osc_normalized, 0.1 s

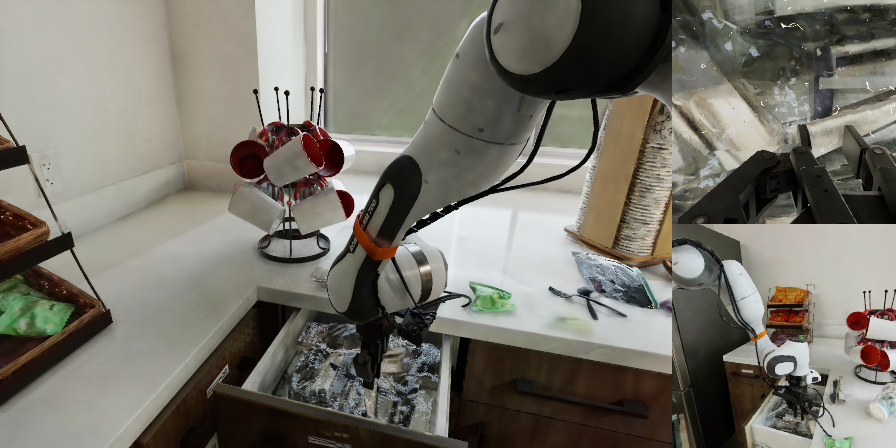R 512 -106 -99, 0 0 -100, -40 92 0, 30. Camera 83 363 467, 70 -61 -37, -65 -76 1

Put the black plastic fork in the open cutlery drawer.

[-0.002, 0.000, 0.063, 0.000, 0.000, 0.000, 0.26]
